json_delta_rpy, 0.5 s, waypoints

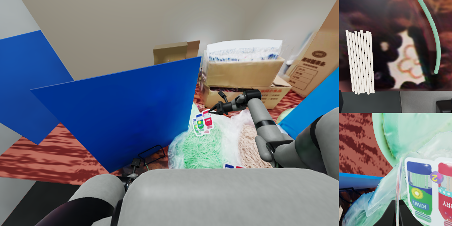R 583 -207 270, 30 72 -63, 32 -70 -64, 2. L 231 233 85, 29 -3 -96, -10 -100 0, 89. Base. Camera 64 58 792, 70 0 -72, -1 -100 0

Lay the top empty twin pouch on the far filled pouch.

{"right": {"position": {"x": 4.9, "y": 8.4, "z": -11.1}, "rotation": {"roll": -1.7, "pitch": -3.4, "yaw": 3.6}, "grip": 0.00}, "left": {"position": {"x": -0.1, "y": -0.2, "z": -0.2}, "rotation": {"roll": 0.1, "pitch": 0.0, "yaw": 0.0}}}
